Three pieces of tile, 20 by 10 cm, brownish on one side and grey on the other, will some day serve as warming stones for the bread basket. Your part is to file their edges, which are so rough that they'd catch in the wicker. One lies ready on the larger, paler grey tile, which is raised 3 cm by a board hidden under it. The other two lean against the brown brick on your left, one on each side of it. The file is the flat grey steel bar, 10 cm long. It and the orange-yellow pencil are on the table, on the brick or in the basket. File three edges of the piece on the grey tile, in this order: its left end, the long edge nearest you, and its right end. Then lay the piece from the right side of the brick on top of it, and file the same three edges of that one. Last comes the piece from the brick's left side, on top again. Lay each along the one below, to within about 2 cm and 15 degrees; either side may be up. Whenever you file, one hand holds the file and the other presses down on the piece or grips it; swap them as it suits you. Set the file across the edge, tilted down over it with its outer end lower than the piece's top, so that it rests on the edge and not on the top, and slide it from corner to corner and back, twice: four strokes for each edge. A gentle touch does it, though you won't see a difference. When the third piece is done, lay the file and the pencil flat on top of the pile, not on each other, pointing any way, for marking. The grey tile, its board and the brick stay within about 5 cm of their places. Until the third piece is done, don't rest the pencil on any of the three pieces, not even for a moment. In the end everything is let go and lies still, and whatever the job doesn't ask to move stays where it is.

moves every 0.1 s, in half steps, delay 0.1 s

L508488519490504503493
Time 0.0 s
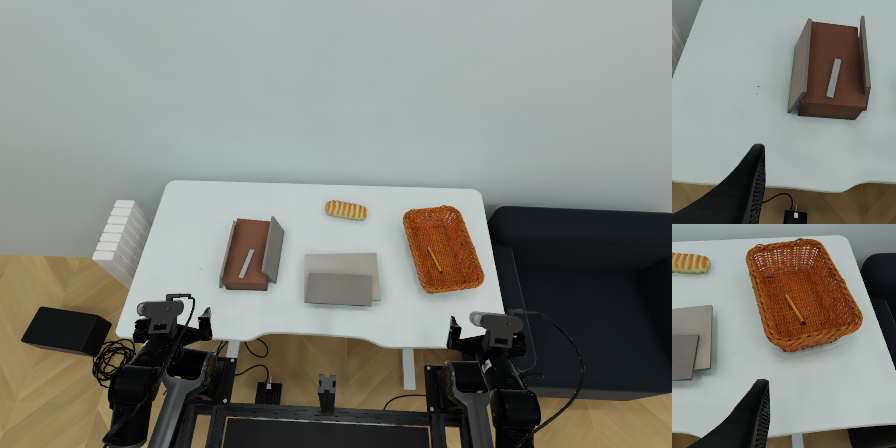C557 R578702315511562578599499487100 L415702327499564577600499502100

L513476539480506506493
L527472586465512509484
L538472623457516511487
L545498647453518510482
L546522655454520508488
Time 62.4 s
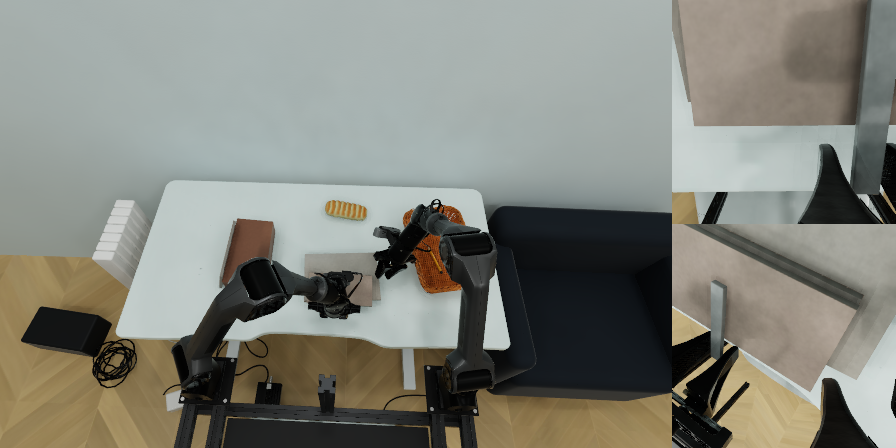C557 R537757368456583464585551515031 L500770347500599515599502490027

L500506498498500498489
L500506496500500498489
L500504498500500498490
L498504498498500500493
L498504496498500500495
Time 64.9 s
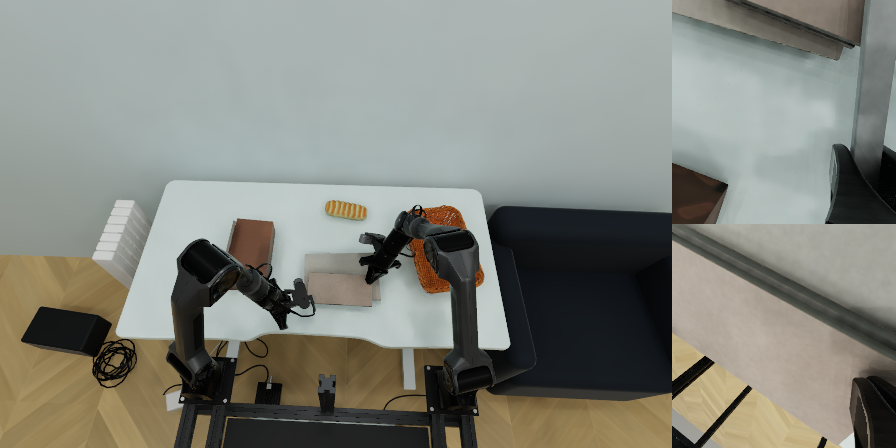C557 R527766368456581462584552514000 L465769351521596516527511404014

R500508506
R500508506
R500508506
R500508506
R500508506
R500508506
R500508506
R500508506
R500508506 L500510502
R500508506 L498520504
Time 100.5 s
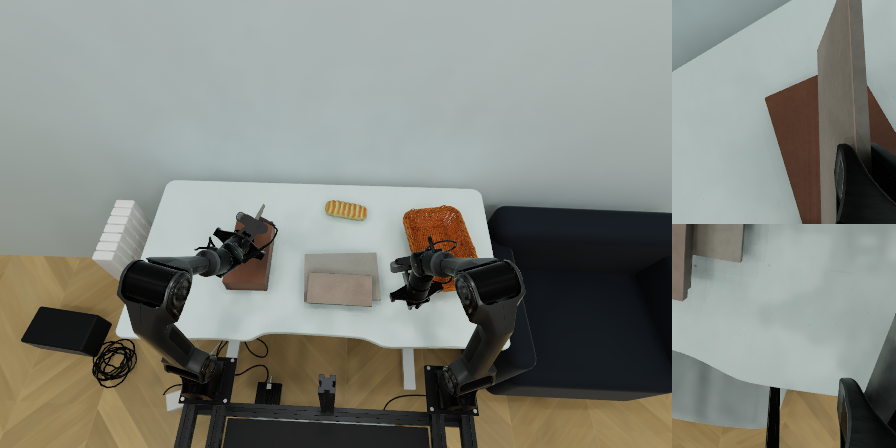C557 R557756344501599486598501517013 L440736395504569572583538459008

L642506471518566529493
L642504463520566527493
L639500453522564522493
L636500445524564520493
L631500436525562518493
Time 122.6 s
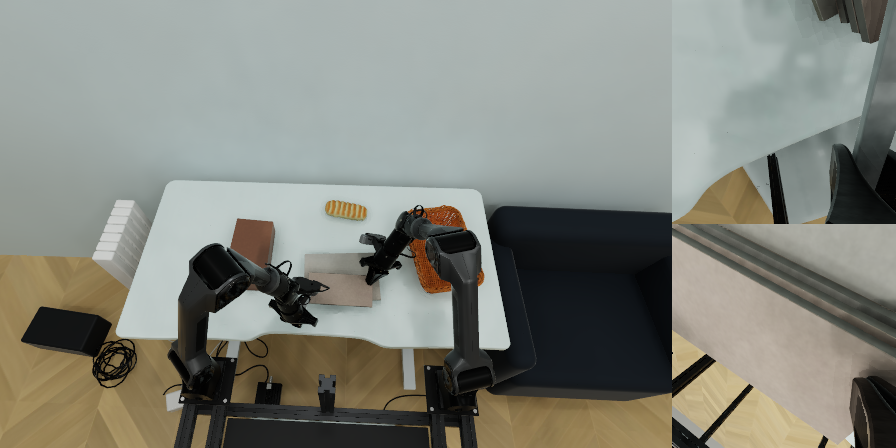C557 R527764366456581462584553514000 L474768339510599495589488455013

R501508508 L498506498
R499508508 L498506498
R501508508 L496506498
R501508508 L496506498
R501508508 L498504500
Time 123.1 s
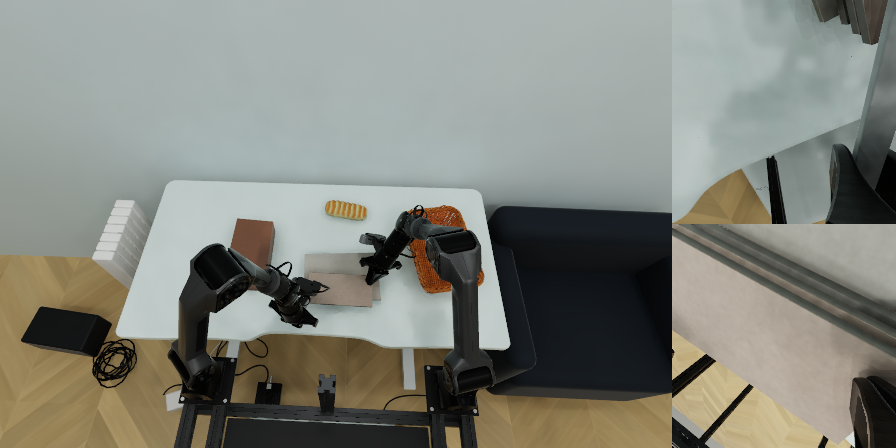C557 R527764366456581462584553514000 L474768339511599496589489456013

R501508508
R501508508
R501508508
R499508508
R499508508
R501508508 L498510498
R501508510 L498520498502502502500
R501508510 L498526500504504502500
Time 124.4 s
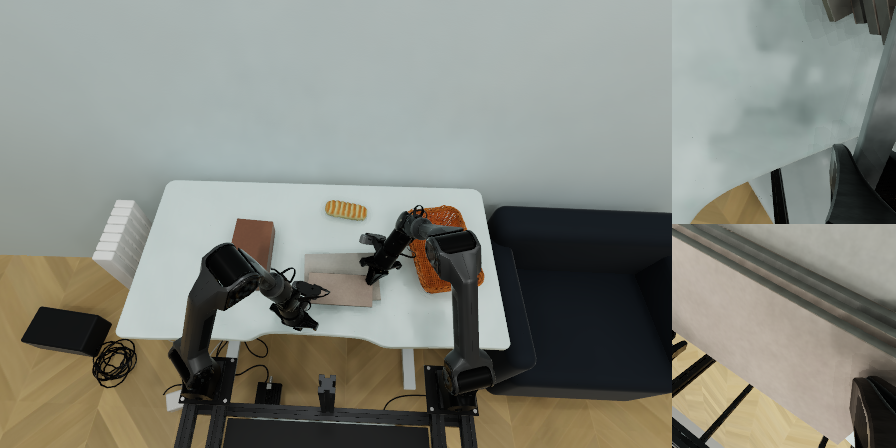C557 R527764366456581462584553514000 L475773338510600499589491455014

R501508510 L598498492500502498500
R501508508 L610494492
R501508508 L617494489
R501508508 L623492488496498500500
R501508508 L621492489494500502500
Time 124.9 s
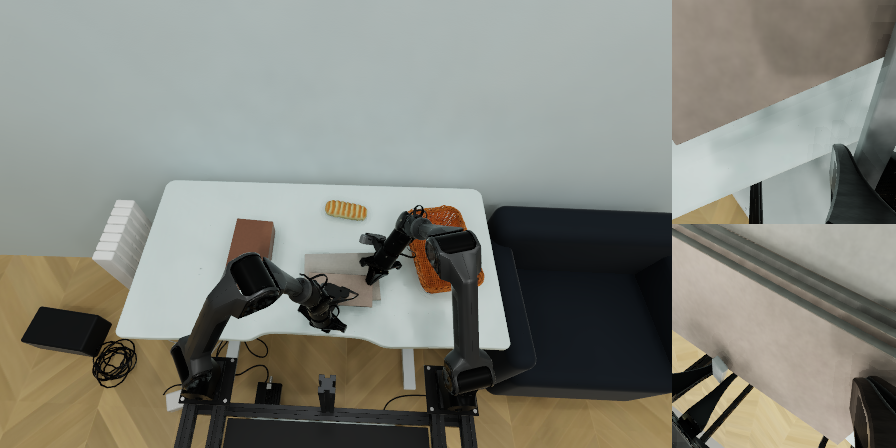C557 R527764366456581462584553514000 L496774337511599500588490453013

R501508508 L617492487494500502500
R499508508 L601492488494500502500
R499508508 L589492489494498504500
R501508508 L564490493494498504500
R501508508 L544490499494498502500
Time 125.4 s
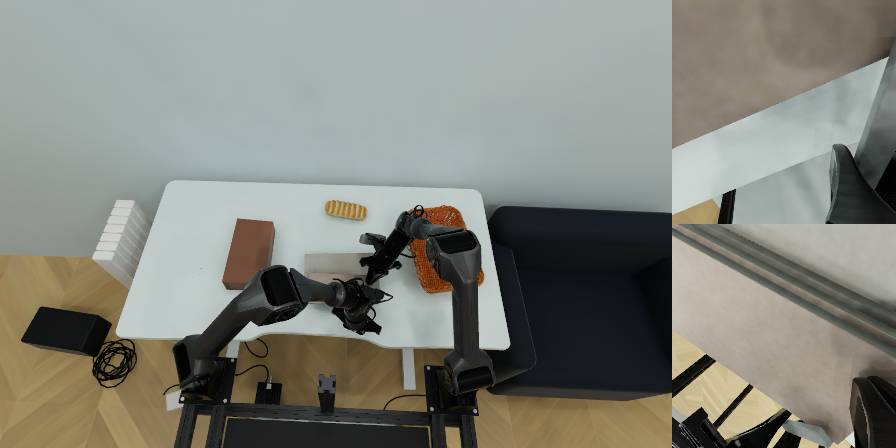C557 R527764366456581462584553514000 L518774335510599496588489454014

R501508510 L510490505
R501508508 L489488509
R501508508 L459490511
R501508508 L435492511
R501508508 L413492517
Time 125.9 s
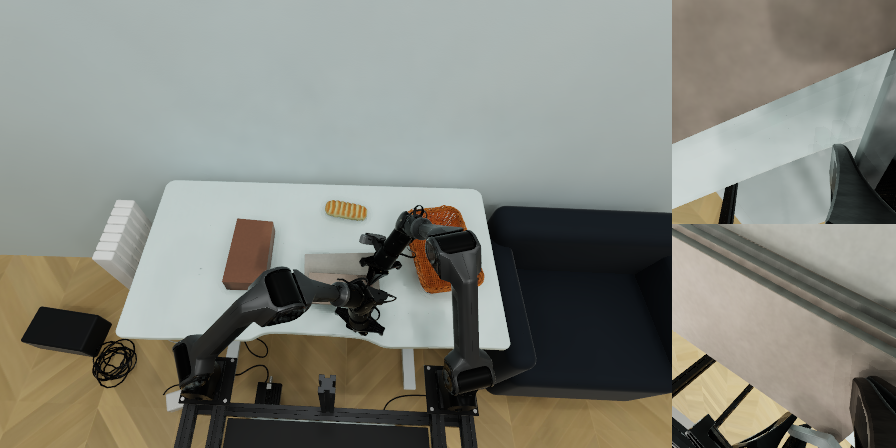C557 R527764366456581462584553514000 L517774334507600494588491453013

R501508508 L399492520
R501508508 L387492521500496498500
R499508508 L383492521
R501508508 L385490521500496498500
R501508508 L389490521498498498500
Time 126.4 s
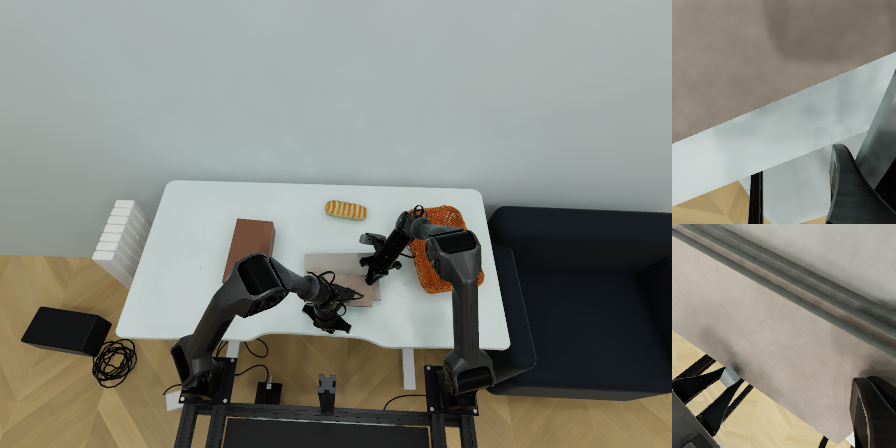C557 R527764366456581462584553514000 L493774336505600493588492454013

R501508508 L403490520
R501508508 L417492516498498498500
R501508508 L443492512498498498500
R501508508 L461492511498500498500
R501508508 L492494507
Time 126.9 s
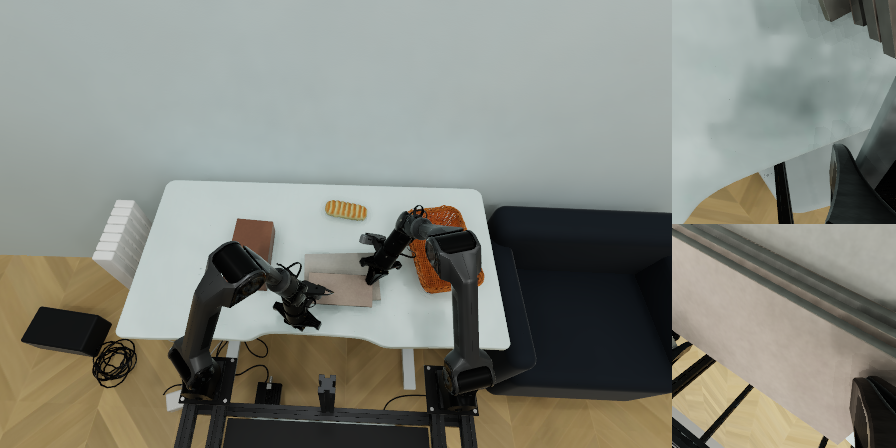C557 R527764366456581462584553514000 L474774338504599490588492454013

R501506508 L516494503498500498500
R501506508 L548494500
R501508508 L574492498
R501508508 L598494492
R501506508 L609494488
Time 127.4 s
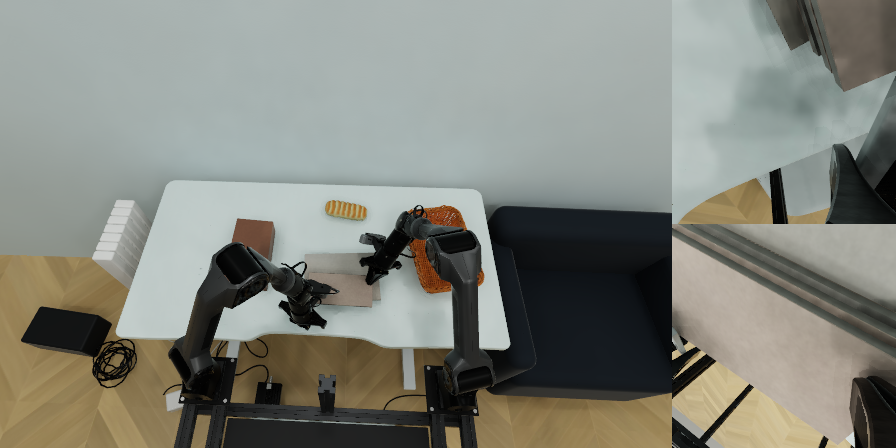C557 R527764366456581462584553514000 L481774338506599490588490453013

R501508508 L619492487
R501508508 L625492486496500500500
R501506508 L623490486
R501506508 L619490487494500502500
R501508508 L603490488492498503500
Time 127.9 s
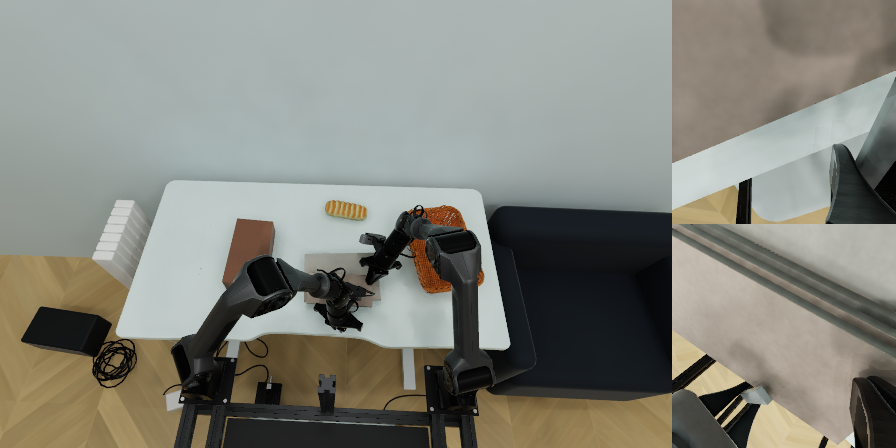C557 R527764366456581462584553514000 L506774336506599489588490453014

R501508508 L589490489492500505500
R501506508 L562490493492498505500
R501506508 L544490495494498502500
R501508508 L512488503
R501508508 L491488509
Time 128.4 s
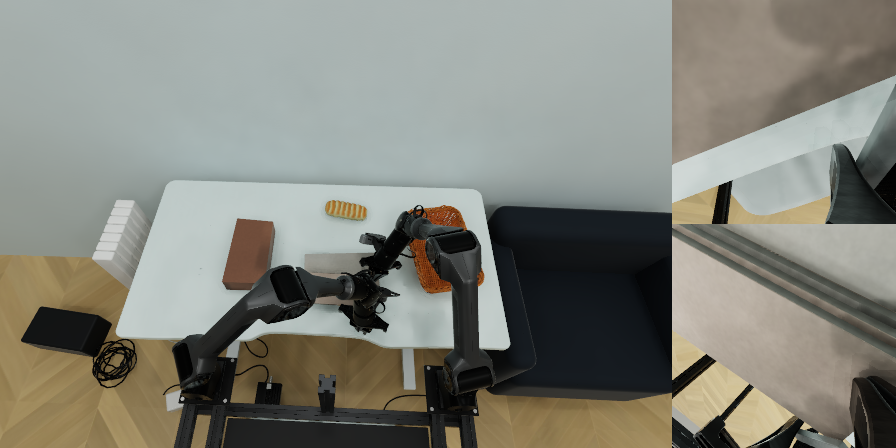C557 R527764366456581462584553514000 L521774334504599485588490454013

R501506508 L461490509
R501506508 L435490511
R501508508 L411490517
R501508508 L401490522
R501508508 L391490520500496496500
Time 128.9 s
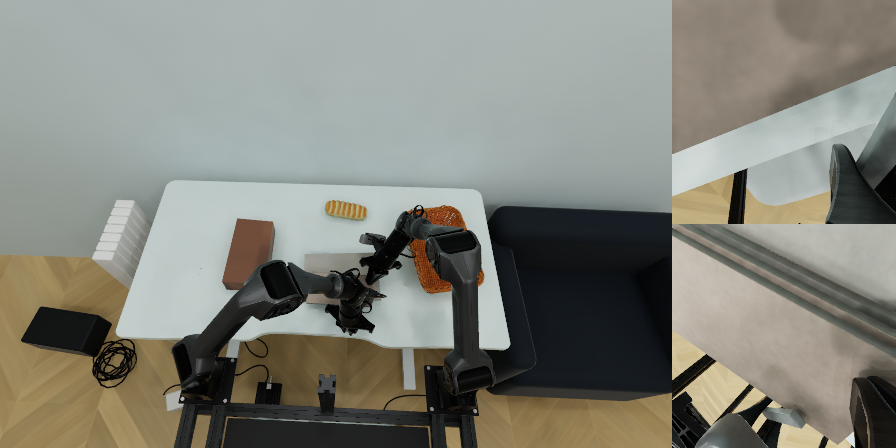C557 R527764366456581462584553514000 L508774334500599484588492453014

R501506508 L385492521
R501506508 L385492521498498496500
R501508508 L389490521498498498500
R501508508 L403490518
R501508508 L415492515498498498500
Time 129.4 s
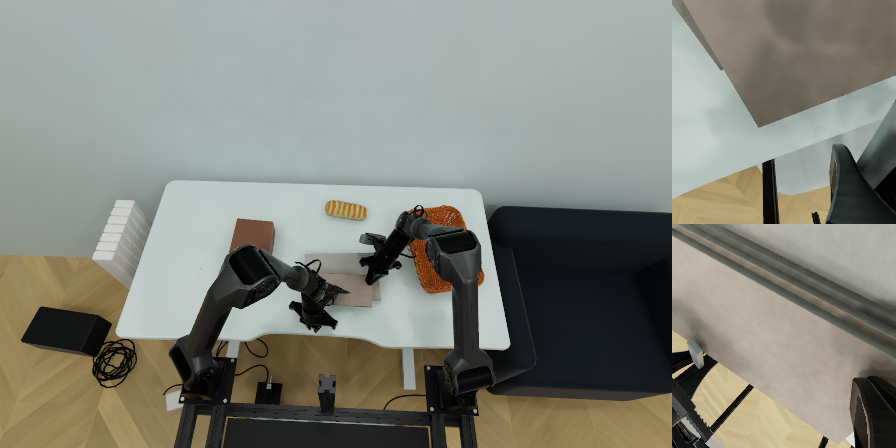C557 R527764366456581462584553514000 L483774337500598482588492454013

R501508508 L443492514498500498500
R501506508 L463490513
R501506508 L491468513496496498500
R501508508 L509446511494492498500
R501508508 L558430522479468510500
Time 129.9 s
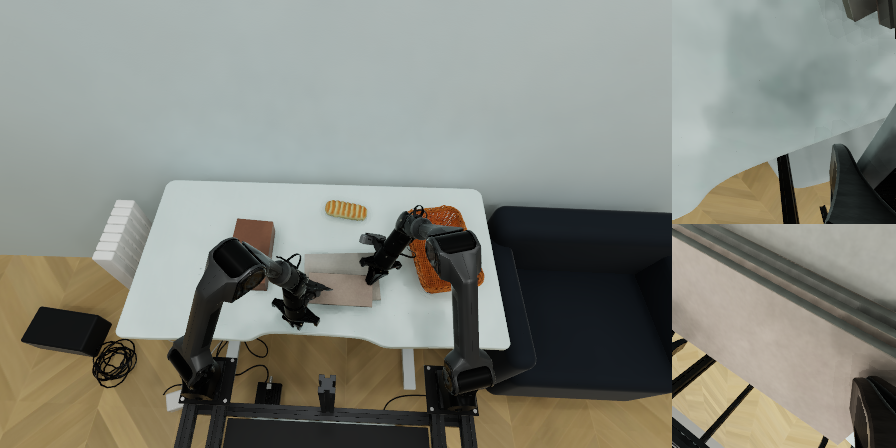C557 R527764366456581462584553514000 L473772338500598480589491454013

R501508508 L599424534464446521500
R501508508 L605446534458442525500
R501506508 L588474519456448527500
R501506508 L548490500469468518500
R501508508 L520492494483482509500
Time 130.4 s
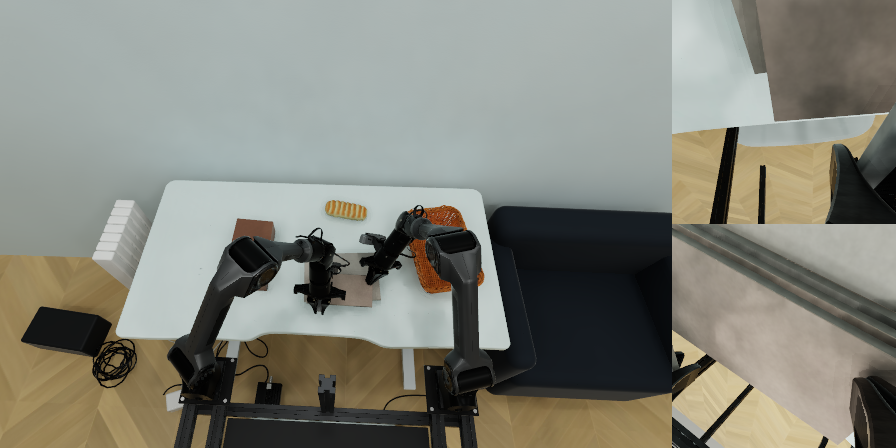C557 R527764366456581462584553514000 L490764345496592461599498484013

R501508508 L506490496490492503500
R501508508 L506490498494496500500
R501508508 L506490500
R501506508 L506490500
R501506508 L504492500
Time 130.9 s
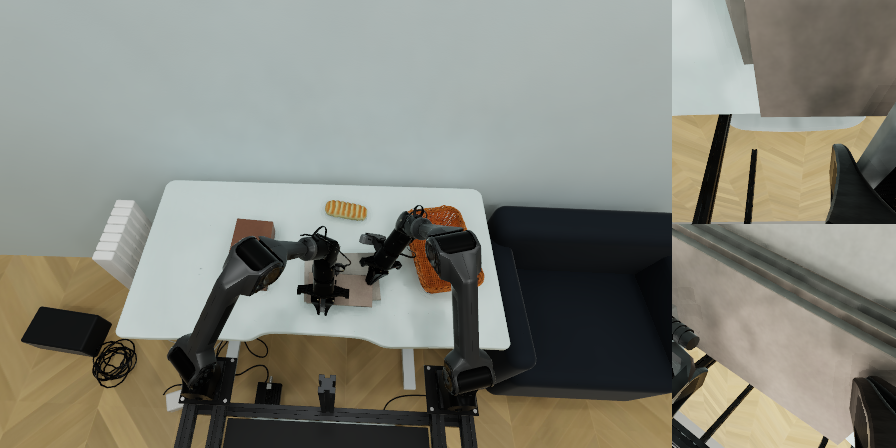C557 R527764366456581462584553514000 L491764345495590456599500489013

R501508508 L502494500
R501508508
R501506508
R501508508
R501508508
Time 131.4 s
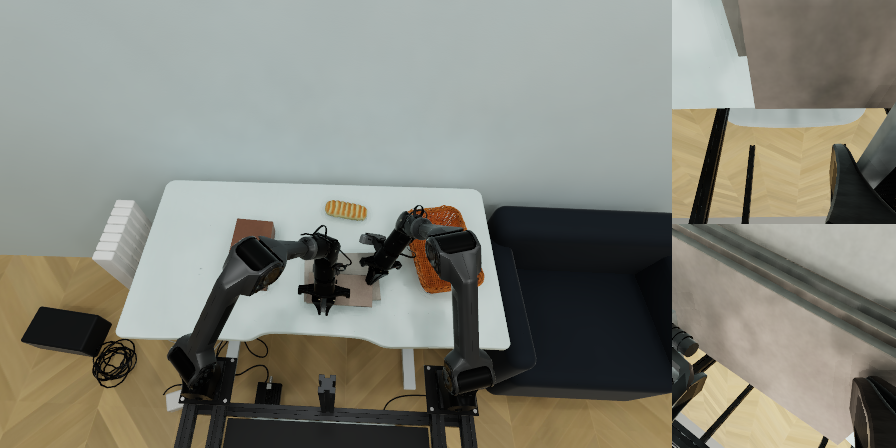C557 R527764366456581462584553514000 L492763344495589455599500489013

R501506508
R501506508 L500514504
R501508508 L500528504498498500500
R501508508 L500534504
R501508508 L500534504
R501506508 L502522504500500498519
R501506508 L504512506502500496519
R501508508 L504506506502502496511
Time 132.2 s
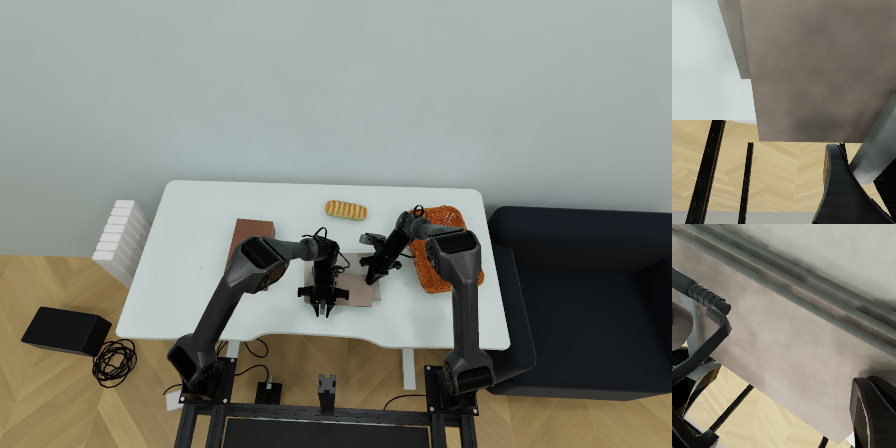C557 R527764366456581462584553514000 L491768344495588453600501491026

R501508508 L504506504
R501506508 L502506504
R501508508 L502506502
R501508508 L498474502
R501506508 L494442502
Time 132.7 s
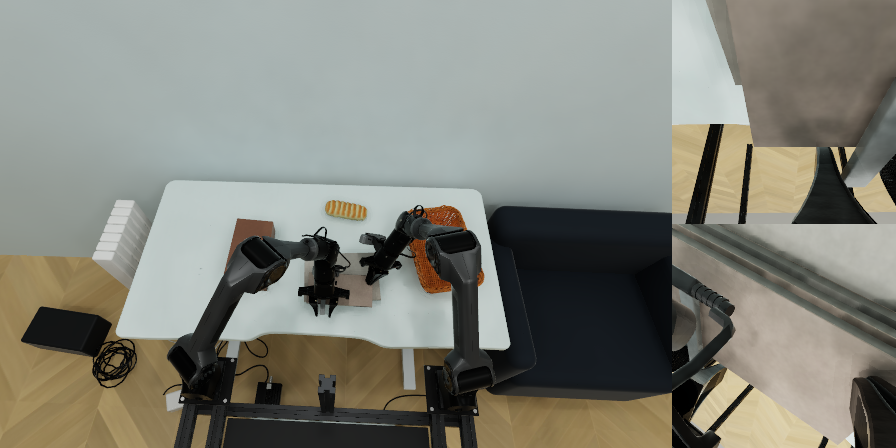C557 R527764366456581462584553514000 L492768345496588453600500491031

R499488510 L469420535516500497500
R499468510506500500500 L443412565528500496500
R484456497503504488507 L409414593540498497500
R469446484500504478507 L390418607548500498500
R436454453499512456512 L378418606552500500500
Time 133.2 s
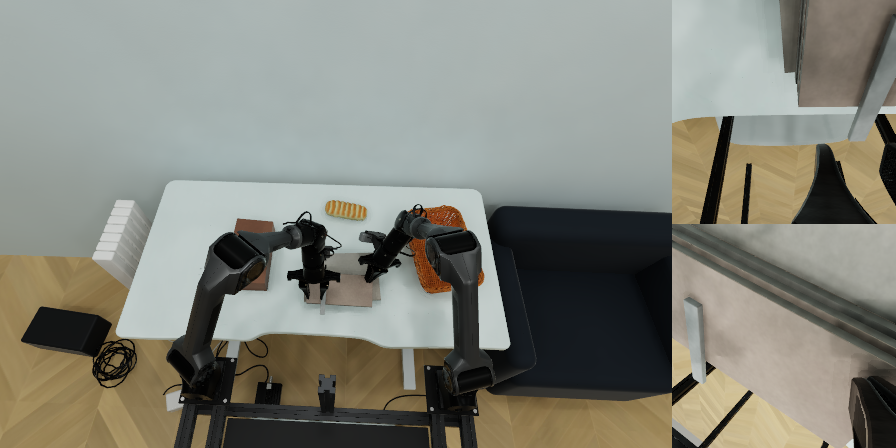C557 R526762368457583465586550514002 L484753356501594467600497492031

R414470430499516438510 L373416600554502502500
R397476418509526435514 L392428577546504502500
R395476414519532438510 L408440557538504503500
R396472420533536455513 L444466530524504504500
R400470423538536467509 L473484514512504503500
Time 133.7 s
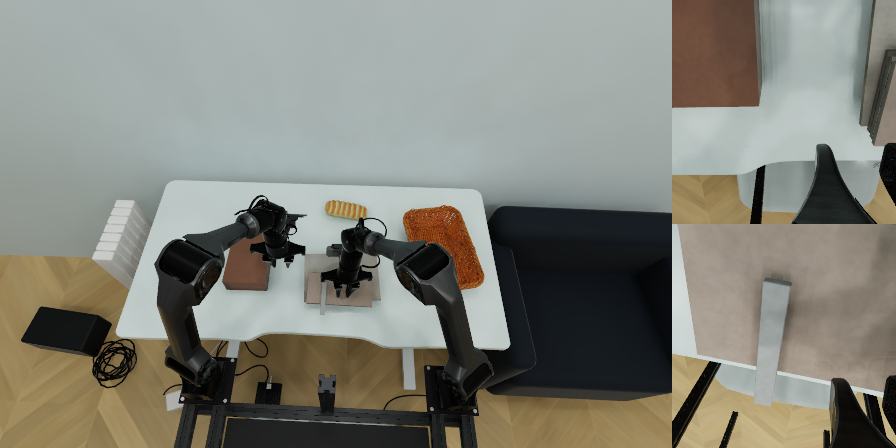C557 R505758353488596473599513503024 L462738373501600496600499493031

R432490451531528482505 L490494505506504502500
R466512473519518490500 L494496500
R496510494510510495500 L494496500
R512506499504504494500 L494496500
R518498495499502492500 L496496500
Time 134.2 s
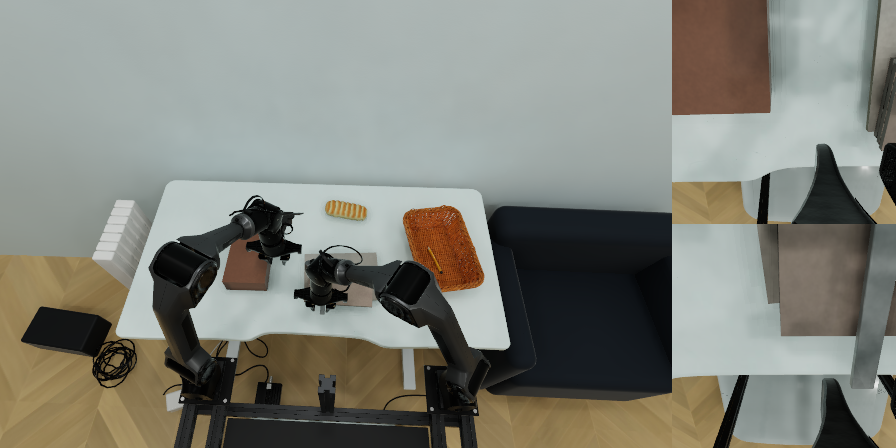C557 R491760345495599491599504490031 L461737374500600499600500491031

R518494495500500494500 L498498500
R518494495500500494500
R518494497500500494500
R514494497
R508492497
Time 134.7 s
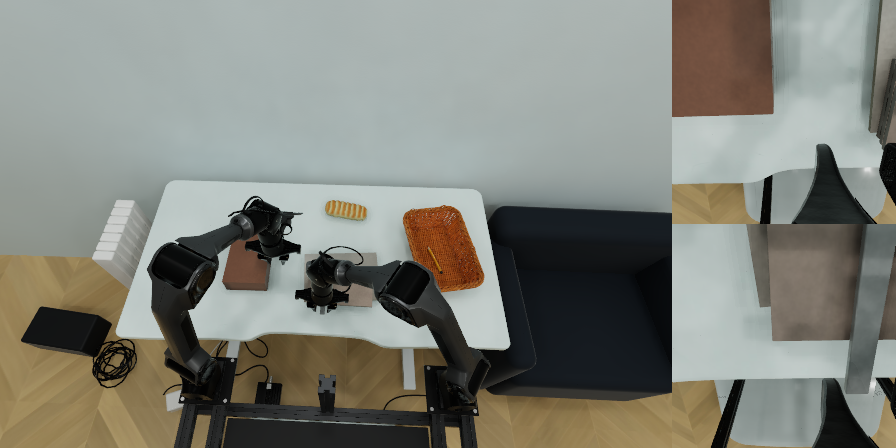C557 R492760345496600491599503490031 L460737374500600500600500491031

R506492498
R504492498
R502496498
hold
hold
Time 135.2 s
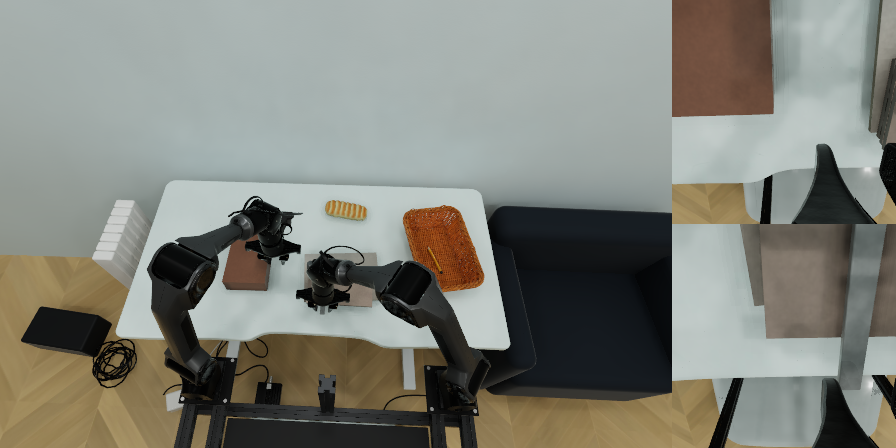C557 R493759345497600491599502490031 L460737374500600500600500491031

hold
R498522496
R496544494498498498500
R494554494500498498496
R494558496
R492538499
R494524500
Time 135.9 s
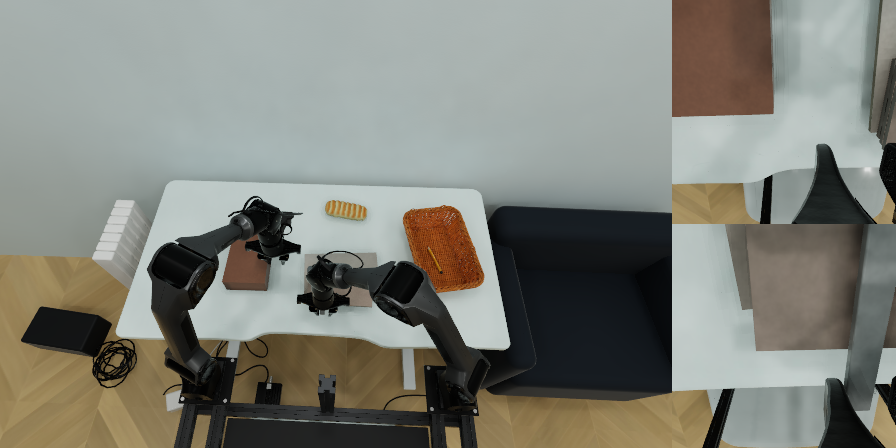C557 R493766344499600490600500490028 L460737374500600500600500491031

R496514500500500502494
R496512500500500502494
R496512500500500502489
R496512500500500502489
R496510500500500502491
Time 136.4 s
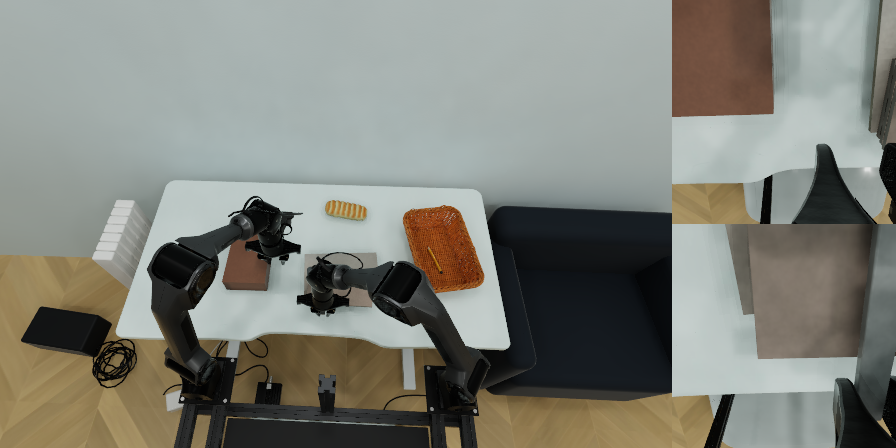C557 R493767344498600491600501490016 L460737374500600500600500491031

R500508498498500500493
R500508498498500500495
R500506498500500500495
R502476504500498502504
R505444510
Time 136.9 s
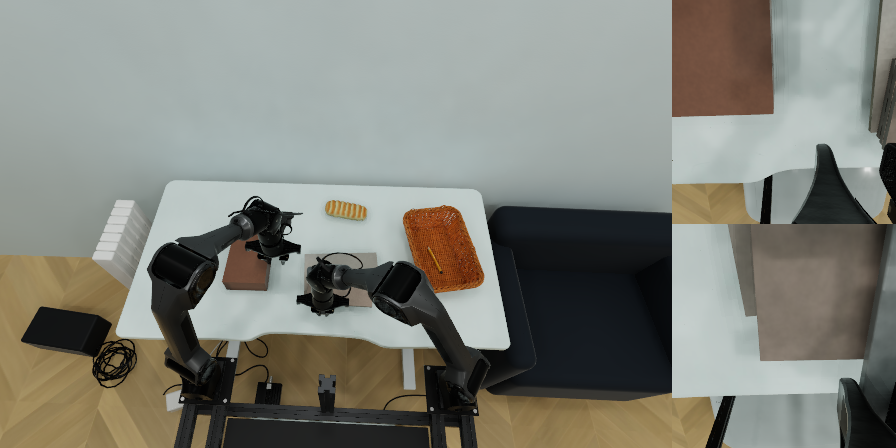C557 R492767344498600491600501490013 L460737374500600500600500491031

R540446519502470504500
R571450531502446506500
R601468538504420506500 L526518504500500500494
R615482537507406508500 L553538508500502500494
R619486531509398509500 L591570505500502500489
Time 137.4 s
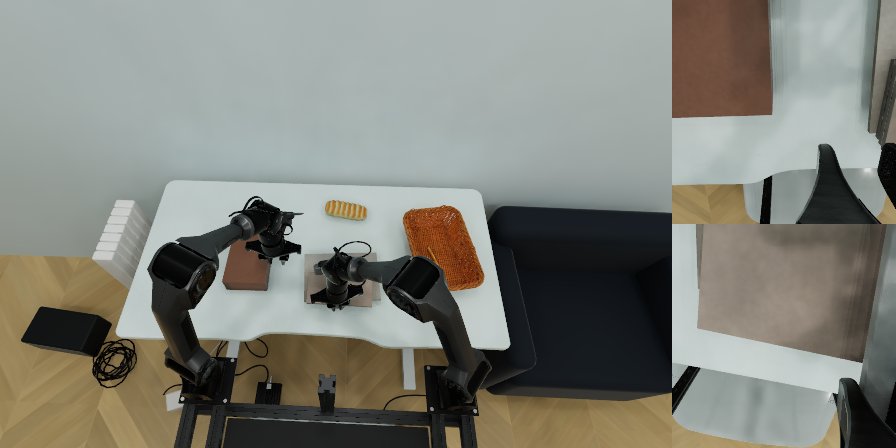C557 R506763348500599489598503522013 L461738374500600500600500490028

R616486527509396511500 L618594501500500500489
R612486517509394511500 L620604493500498500489
R611488509511394511500 L611604485500498500491
R606488498511396511500 L571590488500498500493
R604488490513398511500 L538578495500498500495
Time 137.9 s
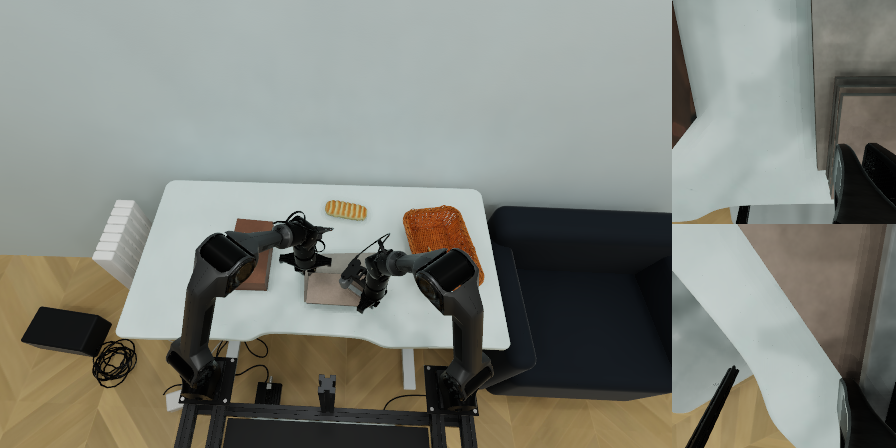C557 R532764350500599490557508582013 L482757372499600500599501490008

R581494488511416509500 L516558503502498498495
R559500489509432507500 L511542507
R528508498506462506500 L506526504
R508516505506482506500 L502518500
R499508510504494504500 L500512498
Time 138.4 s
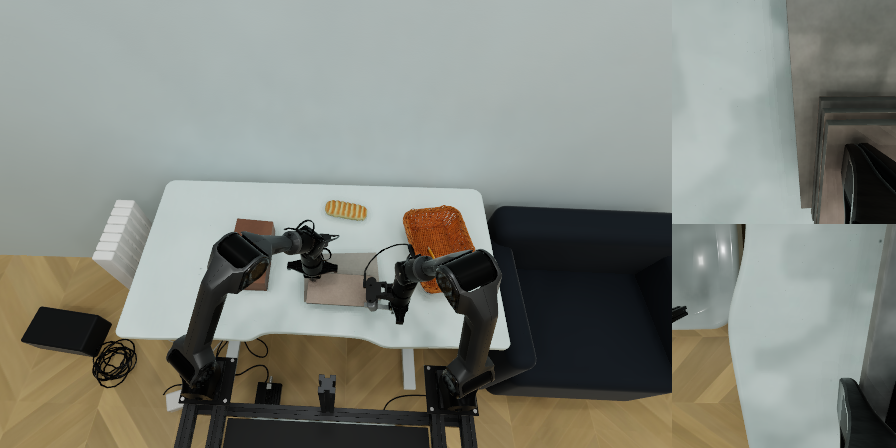C557 R546766347499600492510508599013 L485765373501600501600499490000

R500504506 L500510498498498502504
R502496504 L500512498
R500494506 L500512498
R500494504 L500510498
R500494504 L500510498
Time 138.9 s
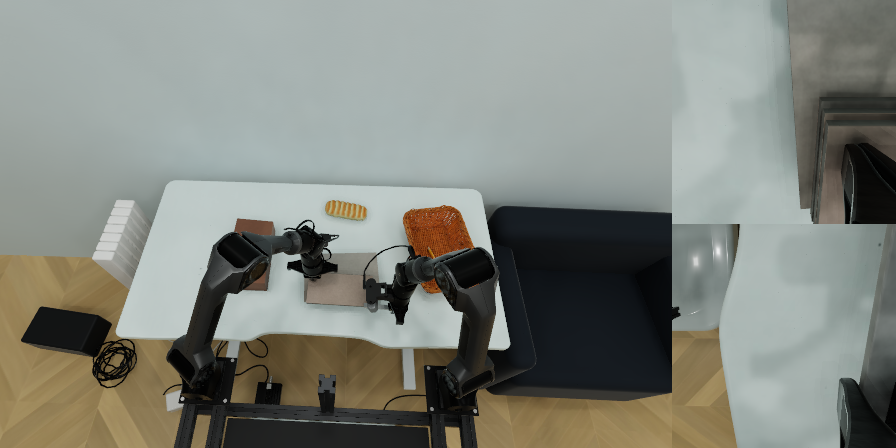C557 R546768348498600493508507599014 L485765373501600501600499491000

R500494504 L500508498
R500494504 L500508498
R498494504 L500508498
R498494504 L500508498
R498494502 L500508498
R498496502 L500508498
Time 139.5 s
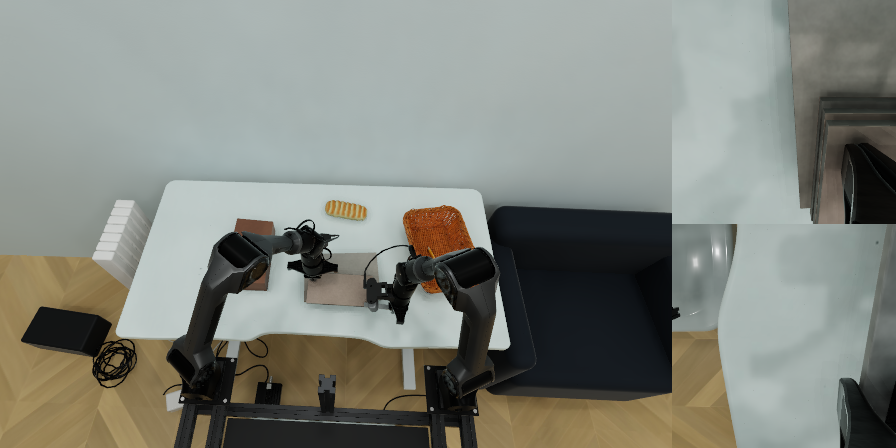C557 R546767348498600494509507599014 L485765373500600501600500491000

L500508498
L500508498
L500508498
R500516500 L500508498
R500532500502498498500 L500508498
R501530514 L500508498
R504520526 L500508498
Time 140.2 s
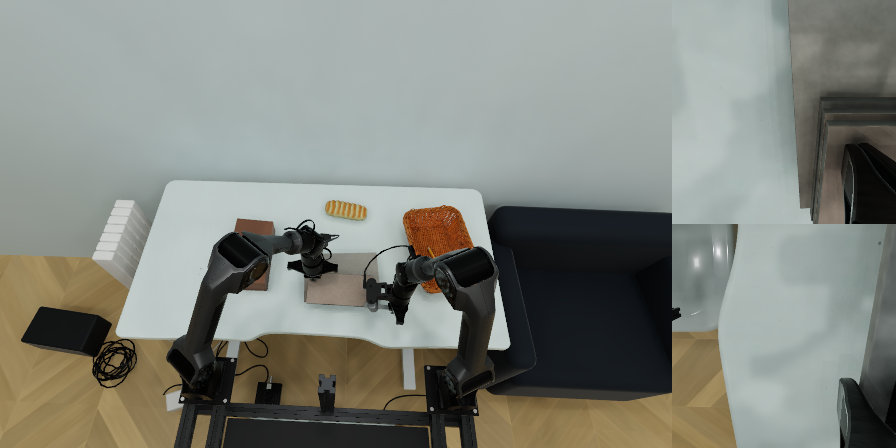C557 R546769348498600493509507599014 L485765373500600501600500491000

R506512546502500496500 L500508498
R507510568 L500508498
R512508577 L500508498
R514508579498500494500 L500508498
R516508571497500492500 L500508498
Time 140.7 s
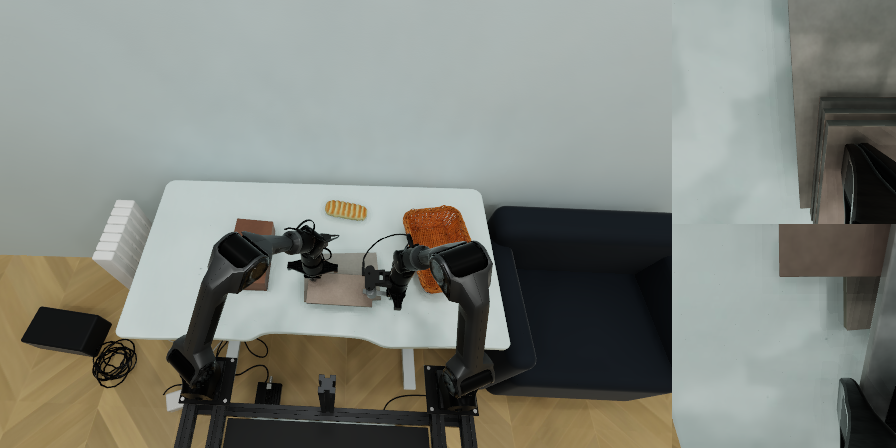C557 R546769361498600496509504600014 L485765373500600501600500491000

R515508565495500492500 L500508498
R514508545495500492500 L500508498
R510508531495498492500 L500508498
R504506502497498492500 L500508498
R500506480498498494500 L500508498
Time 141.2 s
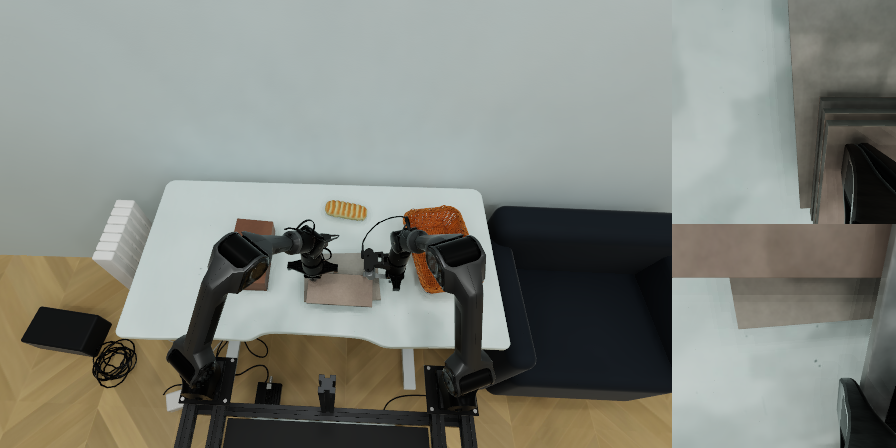C557 R547769373501600496509504600014 L485765373500600501600500491000

R498508452498498494500 L500508498
R496510428498498494500 L500508498
R493510412498496494500 L500508498
R493512406 L500508498
R493510410500498496500 L500508498
